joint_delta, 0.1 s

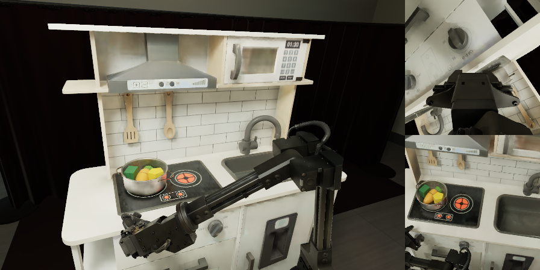R joints 73 11 21 -63 67 -31, 217 267 19, 82 -15 -56, 46 76 46, 32. Camera -206 335 403, 84 -38 -39, -39 -92 4

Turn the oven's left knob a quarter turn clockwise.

R545530536444528511499
